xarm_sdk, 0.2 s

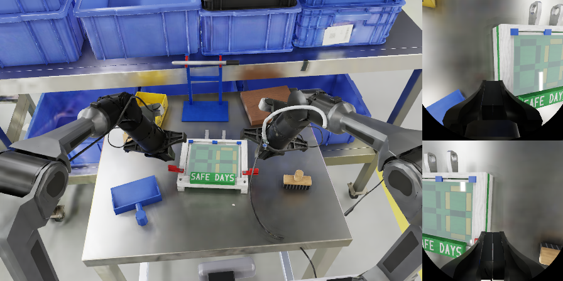R 332 -134 79, 24 28 -93, -7 -95 -30, 0. L 364 97 57, 16 -35 -92, -17 -93 33, 0. Camera -196 19 736, 67 -4 -75, -7 -100 -2
right.set_servo_cartesian([332.4, -133.6, 78.6, -162.0, -12.0, -8.1])
right.set_gripper_position(0)
left.set_servo_cartesian([363.7, 96.9, 57.0, 160.5, -11.9, -6.1])
left.set_gripper_position(0)

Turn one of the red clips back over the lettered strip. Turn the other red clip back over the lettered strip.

right.set_servo_cartesian([336.3, -134.7, 67.9, -162.0, -11.9, -8.9])
